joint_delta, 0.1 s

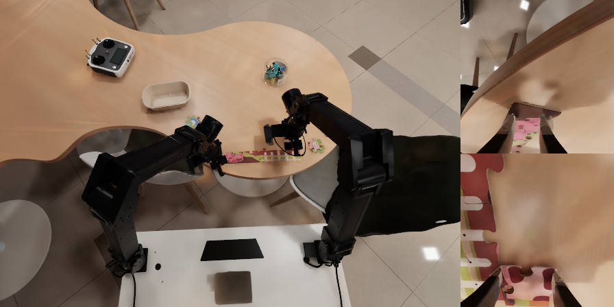R joints 11 116 83 -55 0 -77, 380 -228 17, 0 1 -100, 100 -2 0, 46. L joints -38 112 74 -33 11 -146, 327 22 15, 11 -33 -94, 95 33 0, 23. Camera 11 -4 805, 39 -1 -92, -4 -100 -1

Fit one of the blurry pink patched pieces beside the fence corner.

R503496493506500503495 L500500500500500500499
